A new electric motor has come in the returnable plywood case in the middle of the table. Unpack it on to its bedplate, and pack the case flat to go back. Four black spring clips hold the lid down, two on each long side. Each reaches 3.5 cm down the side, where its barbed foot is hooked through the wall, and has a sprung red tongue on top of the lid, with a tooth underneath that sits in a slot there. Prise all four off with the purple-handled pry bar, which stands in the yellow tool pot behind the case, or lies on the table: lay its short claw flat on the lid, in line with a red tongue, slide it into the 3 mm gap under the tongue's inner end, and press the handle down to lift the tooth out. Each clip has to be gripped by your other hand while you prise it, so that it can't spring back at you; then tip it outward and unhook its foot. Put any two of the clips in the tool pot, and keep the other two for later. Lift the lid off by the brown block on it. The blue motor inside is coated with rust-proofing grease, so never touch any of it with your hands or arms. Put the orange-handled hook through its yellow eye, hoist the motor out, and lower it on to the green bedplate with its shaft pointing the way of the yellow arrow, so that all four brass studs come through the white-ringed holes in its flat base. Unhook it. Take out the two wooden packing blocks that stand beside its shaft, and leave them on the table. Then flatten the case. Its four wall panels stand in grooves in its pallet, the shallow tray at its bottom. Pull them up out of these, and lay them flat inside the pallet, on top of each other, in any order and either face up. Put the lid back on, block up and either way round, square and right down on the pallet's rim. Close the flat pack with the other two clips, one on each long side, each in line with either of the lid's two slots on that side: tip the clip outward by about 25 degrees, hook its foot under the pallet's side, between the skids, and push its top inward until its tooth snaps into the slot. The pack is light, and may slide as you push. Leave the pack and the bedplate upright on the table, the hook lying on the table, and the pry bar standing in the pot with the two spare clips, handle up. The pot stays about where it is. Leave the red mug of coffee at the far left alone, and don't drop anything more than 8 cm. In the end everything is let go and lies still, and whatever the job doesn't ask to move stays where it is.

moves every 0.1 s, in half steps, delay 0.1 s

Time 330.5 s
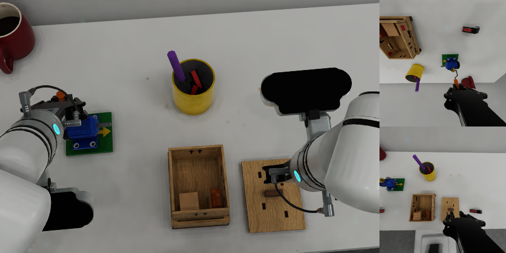C567 R534667306499598520600499507025e582603274 L449658334494574567401502489013e431612234

L494494506
L496496504
L498496504
hold
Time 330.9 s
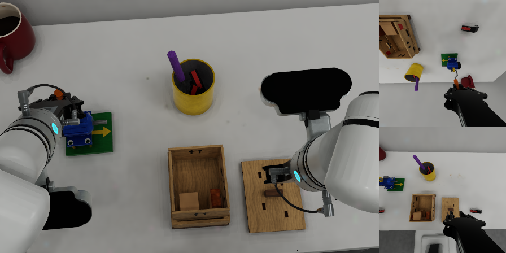C567 R534667306499598520600499507025e582603274 L448657334493574567401501489013e431612234

hold
hold
L500504500
L500510500
L500516500e475490506
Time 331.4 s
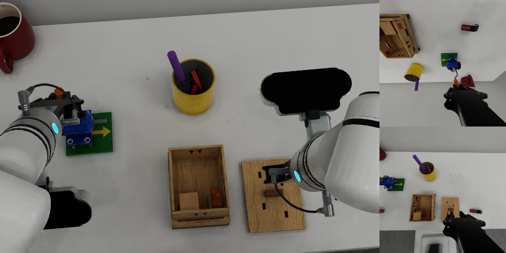C567 R534667306499598520600499507025e582603274 L448658335493573568401501490013e430612234

L500516498e469488510
L496512502
L494514504
L498518500
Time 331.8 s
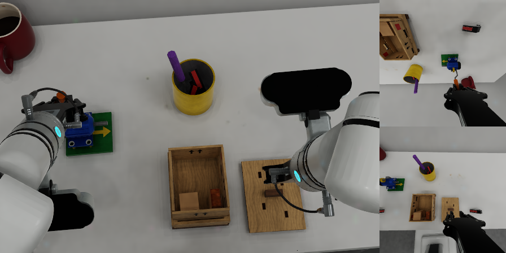C567 R534667306499598520600499507025e582603274 L448660335493573568401501489013e427611235

L500520498e484492503
L500520498e481492507
L496514502
L494510500
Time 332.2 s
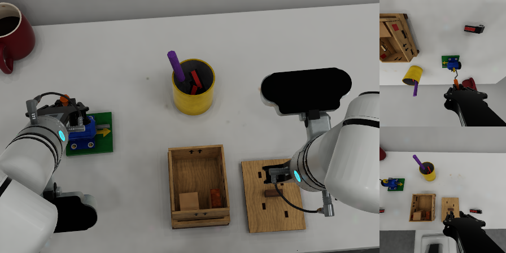C567 R534667306499598520600499507025e582603274 L448663335494573568401501490013e425610235

L496508498
L496506496
L496506496
L496506496
L496506496
L496506496
L496506496
L498504496
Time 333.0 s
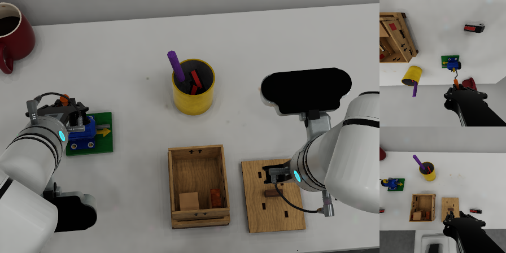C567 R534667306499598520600499507025e582603274 L448664335493573568401501490013e425610235

hold
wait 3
L498502500
hold
L486500499
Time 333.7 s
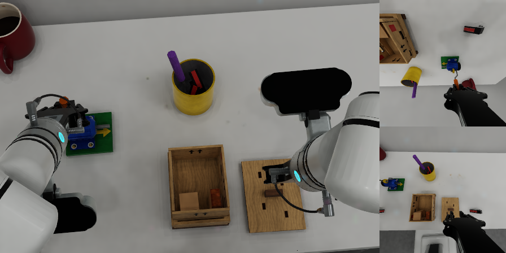C567 R534667306499598520600499507025e582603274 L448665334493573568401501489013e424610235

L478500500
L474488500
L478476500e471484506
L482456501498514506490e448466520
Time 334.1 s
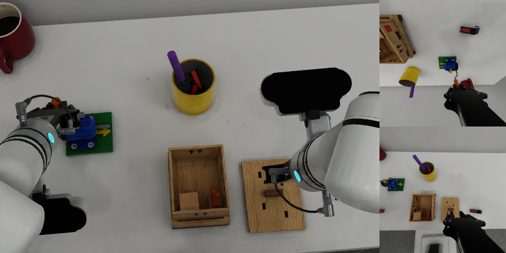C567 R534667306499598520600499507025e582603274 L444664334493574567401501489013e421608235

Re507492507 L484440501493528511490
Re507492507 L480464504488550519490
L478502504484568525490
L468518503486572527490
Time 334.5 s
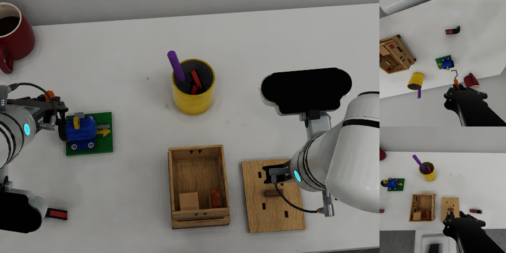C567 R534667306499598520600499508025e582602275 L443659332508580559404490526013e407595241

L469512508492574525490
L469512508498576524490
L469512510502576522490
L469516510506576525490
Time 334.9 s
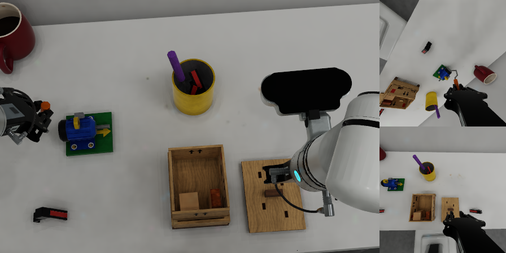C567 R534667306499598520600499508025e582602275 L438664331524586546439476576013e398580247

L475516510512576525490
L477522506518576528490e509514507
L482528503522576532490
R480504502 L484532497527570536490
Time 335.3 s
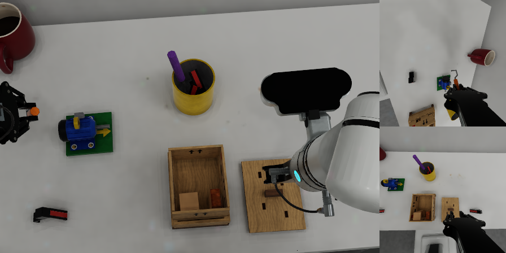C567 R534667306499598520600499507025e581602275 L433669332530586541500457590013e398578249

R462508503 L482530497531566541490
R430514502 L480528498534564547490
R409518503 L482526503536560551490
R396520502498498504500e422484528 L484524503536554553490e503528464
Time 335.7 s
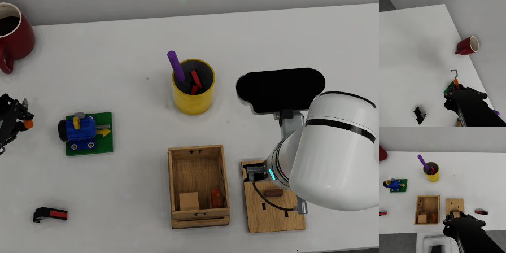C567 R525670307500598520600498507025e574602277 L429674332523585547549448570013e398582246

R396520502e422474528 L484522503536550557490e510544455
R421514506 L486522499531544561490
R440510499 L490522497529542563490
R470504498 L492526497527538562490
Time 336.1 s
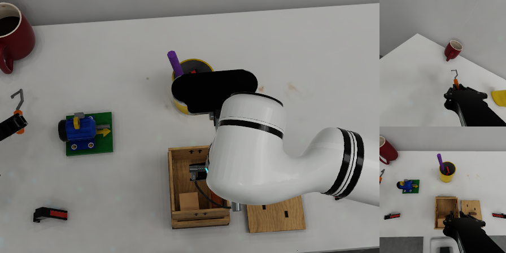C567 R506673308499598519600500507025e560598282 L424679333504577564591471530013e403592236

R488500497e496478520 L493532493523534564490
Re506476525 L500540494515520539490
R504498506 L508548497507510517490
R502500504 L504542498502504506490
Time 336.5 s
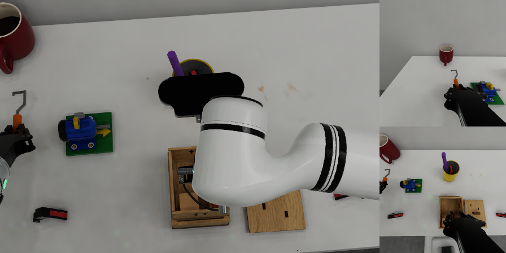C567 R504673307498598519600500508025e558595284 L421686332492568573599499512013e413604228

L506536498
Re503480516 L506530502
Re504476520 L506530502
R501496508 L508516505502500498517
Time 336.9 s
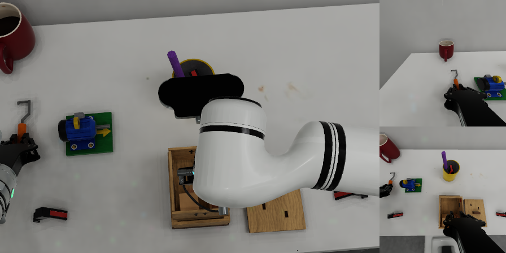C567 R504674307498598519600500508025e558594285 L421693332491568573599500512013e419608228

L508504503502500498517
L506500502500500500514e496496504
Le492496505
L498496504
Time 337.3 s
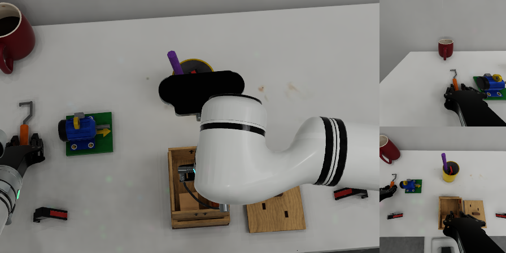C567 R504673308498598519600500508025e559593286 L423694332492568573599499512029e421609228

L496496502
hold
hold
hold
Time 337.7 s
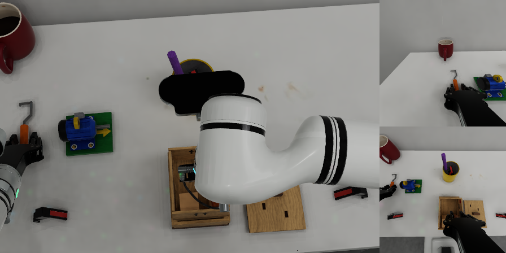C567 R504673308498598519600500508025e559592286 L422694332491568573599500512029e420608228

hold
hold
R500516500
R500530498
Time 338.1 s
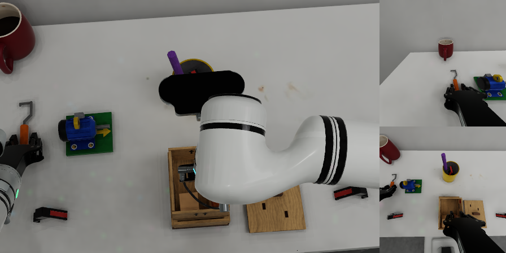C567 R504674308498598520600500507025e559593286 L422694332491568573599500512029e420608228

R506532494
R509526493
R507516487e507494507
R504508476e503490508
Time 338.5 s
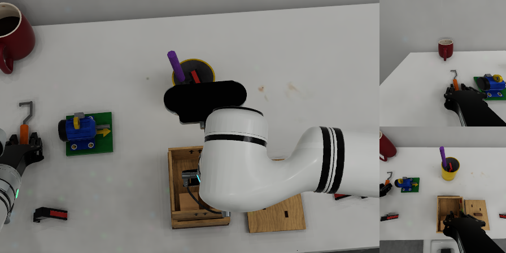C567 R506680306499598519600500507025e560594285 L422694332491568573599500512029e420608228

R500500476
R500500476
R501502484500500500481
R499502492500498500481
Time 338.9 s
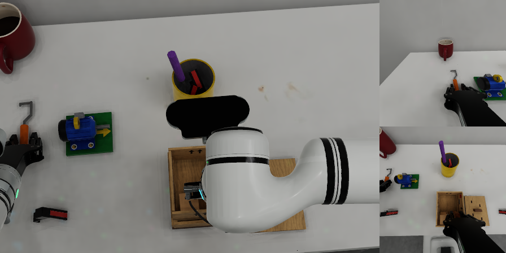C567 R506680303499598520600500507022e560594286 L422694332491568573599500512029e420608228

R498500498500500500488
R498500498500500500492
R498500498500500500492
R498500498500500500492
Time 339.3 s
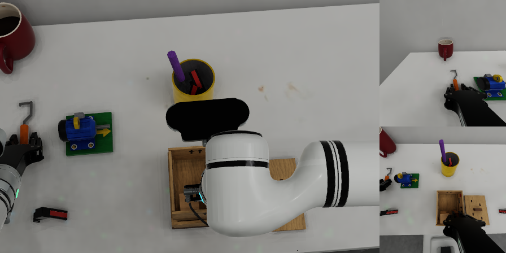C567 R506680302499598520600500507015e560593286 L422694332491568573599500512029e418607228

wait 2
R500480502 L501482492
R500460504 L503462482
R499428512e499456532 L513440465492500499510
R501406516e499444538 L522428450484500499510
R520424550 L552434450468502497506
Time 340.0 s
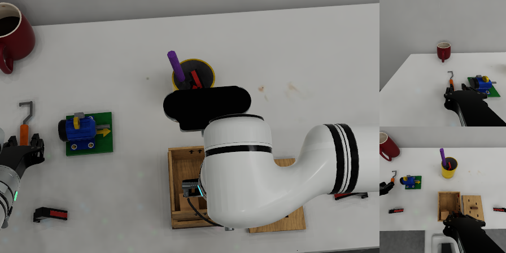C567 R506670302498598519600500507015e561589289 L426685327493570571599499511035e413603228

R542456574 L574450452454502496500e455440605
R559482595 L600448460452506494500e487448631
R560496599 L597448464456506498500
R563520595 L607460466462506497500
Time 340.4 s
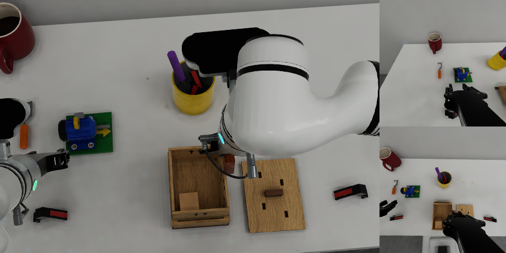C567 R514662319498598519600500509015e567582293 L444674315495591541599500511038e408593247

R557540591 L619468469466506495500
R548564574 L623482472474504496500
R539580561 L624492478480502496500
R525576534 L628504480488504497500
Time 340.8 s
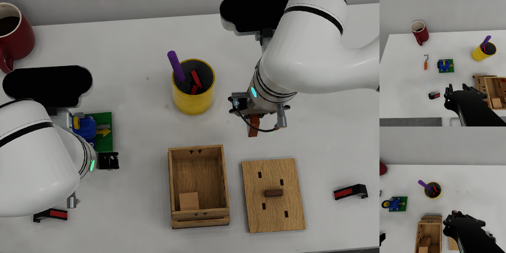C567 R524673336499598520600500508015e571583293 L466669310498597523600500509038e422592264

R513564517 L628510486494504498500
R502548506 L624514486
R500538500 L619516488
R500520498500498500514 L595514488
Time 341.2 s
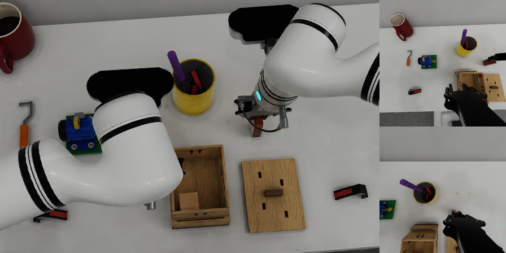C567 R526684338499598520600500507015e568587291 L489672308498598521600500509038e440594271

R500506498500498500510 L575510488
R502500502500500500507 L539504495e531486513
L518500497e509486511
hold
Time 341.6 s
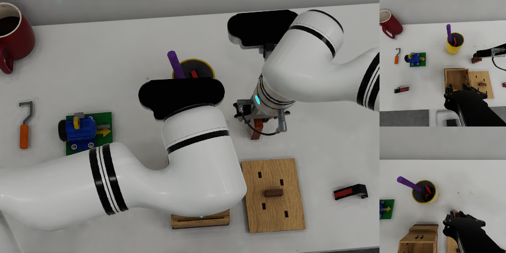C567 R526685338499598519600500507024e568588290 L499673306499598521600499507038e449593273

hold
hold
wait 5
L498516500
L496530500
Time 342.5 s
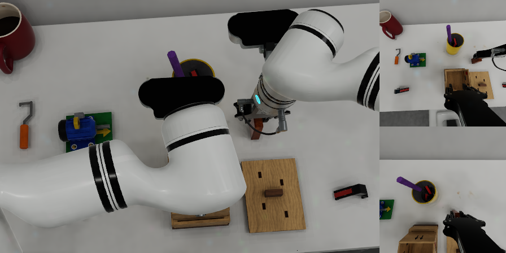C567 R526685338499598520600500507024e568588290 L499674307500598521600499508038e449593273

L490532495
L489528493e492496503
L493516485e493490507
L495504484
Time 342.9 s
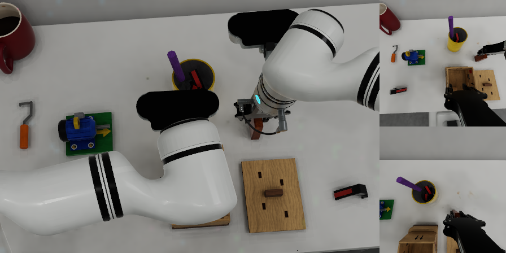C567 R526685338499598520600500507024e568588290 L497680305499598520600499508038e448594273

L504500478
L500502474
L499500484500500502477e502494506
L498500494500500502477e501490508
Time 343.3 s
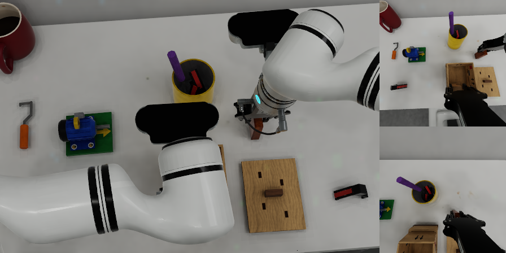C567 R526685338499598520600500507024e568588290 L497680300499598520600499508031e447594273

L500498504502500500485
L498500502500500500488
L500500502500500500488
L500498502500500500488
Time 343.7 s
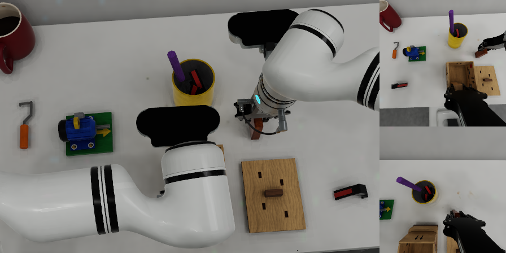C567 R526685338499598520600500507024e568588290 L497680300499598520600500508029e447593274

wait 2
L500480504
L500462506
L497432510
L497410512
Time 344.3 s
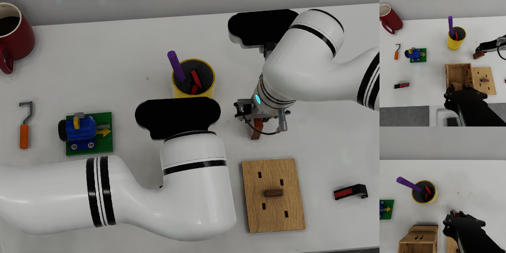C567 R526685338499598520600500507024e568587290 L498674301499598520600499508029e446590275

R500478500 L477426540e481448531
R500456500 L455452563e466452525
R493432489502500500500 L435476587
R488420475504500500500 L432494593
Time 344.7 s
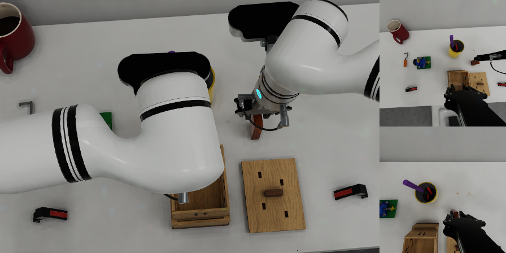C567 R525677337498598520600500507024e570586291 L491661312499598520600499506029e442582280

R471454441510498501500 L433524587
R459492412514498499500 L437544579
R451514390510496499500 L449568562
R444510395512496501500 L458582553
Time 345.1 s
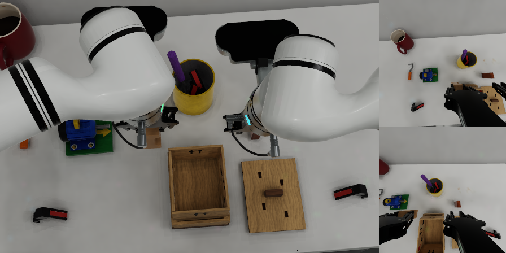C567 R518671322498596528600500506024e571587290 L479669329499598521600500507029e439581280

R456508420510496501500e468542473 L476578526
R465508439506496502500e472532478 L489566511
R484504469 L500550502
R493502485 L500538496
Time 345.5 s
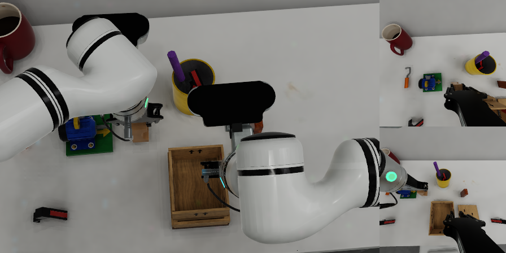C567 R511673310497594533600501508024e567593287 L475682334499598521600500508029e442585279

L502520496500500500514
L500508496500500500511
L500502498500500500508
hold
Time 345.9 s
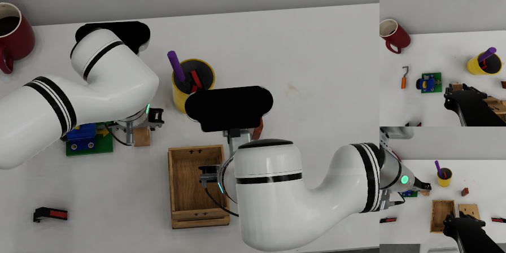C567 R511673310497594533600501508024e567593286 L475684334499598521600499508039e444586278

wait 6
R500512500
R500524500
R500532500
R500532500
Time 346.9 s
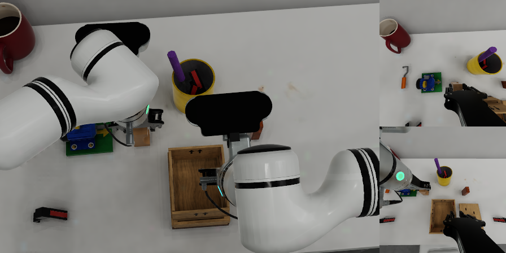C567 R511676309497594533600501507024e567594286 L475684334499598521600500508039e444586278

R500520500
R500510500e495492508
R498504502500500500476e495490510
R500500504500500498476
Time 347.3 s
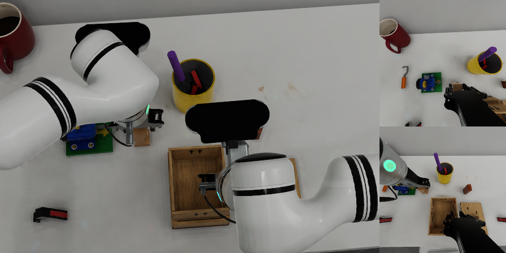C567 R511680309497595533600501507019e566595285 L475684333499598521600500508039e444586278

R502498504500500500487
hold
hold
hold
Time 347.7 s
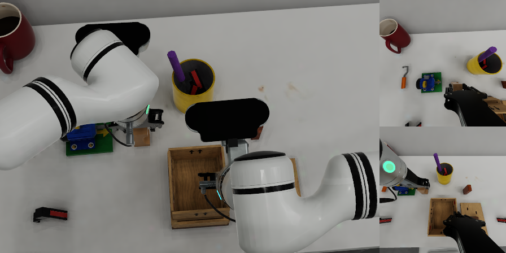C567 R511680309497594533600501507004e566594286 L475684333499598521600500508039e444586278

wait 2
R500484502
R500470502
R490476501501500518498
R482492499499500538498
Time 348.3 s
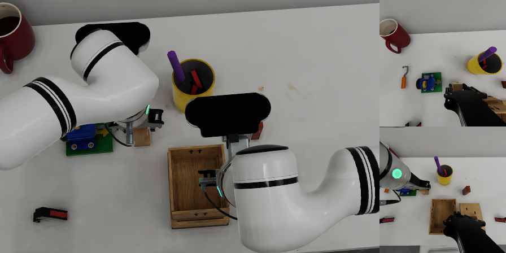C567 R509675309491594532599506508004e571594285 L475684333499598521600500508039e444586278

R488504501496502548498
R488508501496502550498
R490516501496502552498
R488524499496502554498
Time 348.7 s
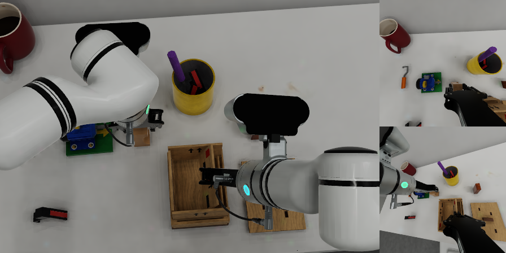C567 R505676309462587530592538508004e588596279 L475684333499598521600500508039e444586278

R494530502496504552498
R492530499494504550498
R496528500495504536498 Le500490506
R500526504498502524498 Le500490506
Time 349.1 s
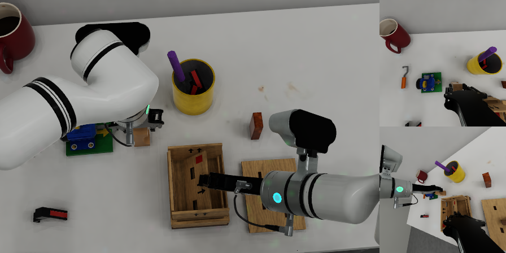C567 R502682308434570528573568505004e600597269 L475685333499598520600500508039e444586278

R496514500499500512498 L502496506
R496504502
R494500500500500500516
R496500500500500500516
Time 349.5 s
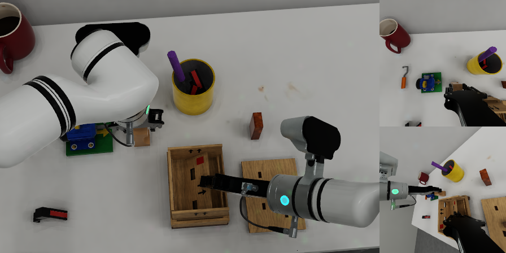C567 R502685309429565528568573504006e599597270 L475684333499598521600500508039e444586278

R498500498500500500512
hold
hold
hold
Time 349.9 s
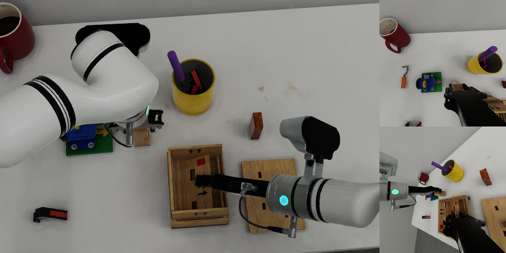C567 R502685309429565528568573504018e600597269 L475684333499598521600500508039e443585278

hold
R510490495
R523478490
R537478491506502480500
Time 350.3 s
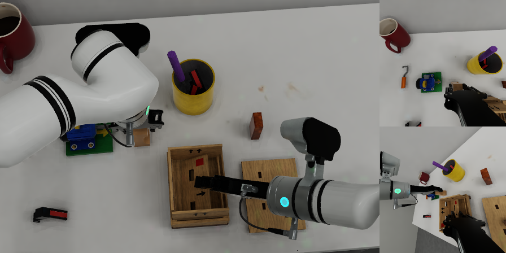C567 R502683307429564528568573504018e600598268 L475684333499598521600500508039e443585278

R541484493513504459500
R531488484514506449500
R525494484513506443500e438546493
R519488487513500443500e416530541
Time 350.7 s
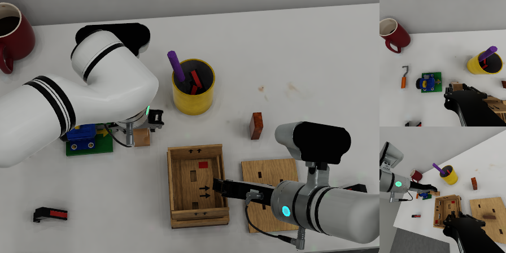C567 R511681305457582537589544507018e597603261 L475684333499598521600500508039e443585279

R517482491513492441500
R519482485507476440500 L500480500
R518480481501462440500 L500458500
R525482484496442452500 L502430494
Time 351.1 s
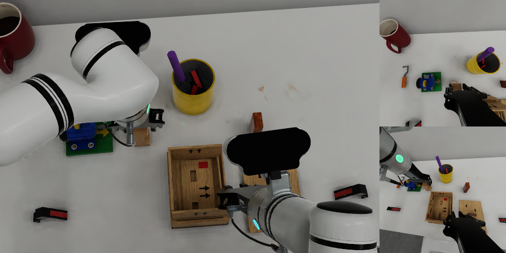C567 R516678303486591538598507520018e583605270 L476682333499598521600499508039e442584279

R523482484489426465500 L505412486502500500500
R533484493485422481500 L526446452510500503481
R526484496487420493500e566420549 L541488419514500503481
R528488500490424501500 L554512398512506503488
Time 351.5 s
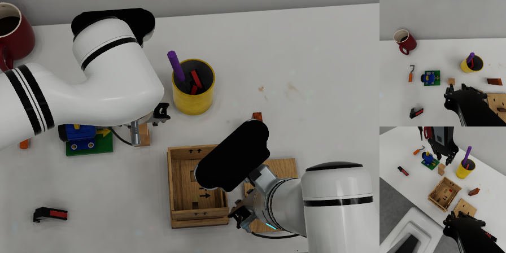C567 R520674298486597522565492575018e585592283 L481670324498596527599499510022e437582279

R526488500490424505500 L552510404512504503500
R526488500493426511500 L544508425508504501500
R524488504495428516500 L535506445506502500500
R522494502495444514500 L514504473
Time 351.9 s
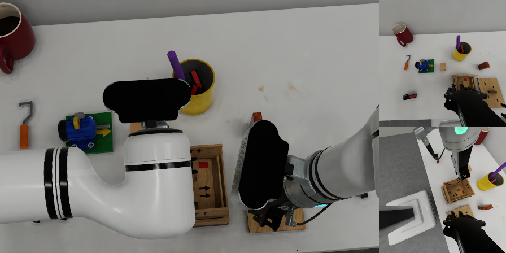C567 R524672296471596503510500600018e597579286 L489671309497594534600500510021e439587277

R515492507497460512500 L507504487
R508496503498480506500
R506498504
hold
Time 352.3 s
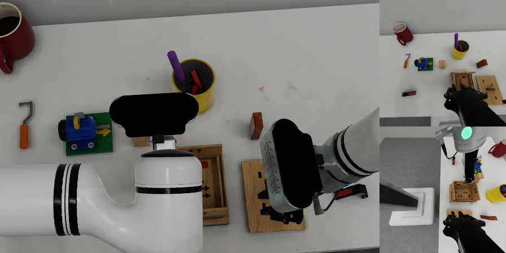C567 R525672296466594495491502600018e601574286 L490672308497594534600500509021e441588276

hold
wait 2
L500514500
L498528502
L500534500
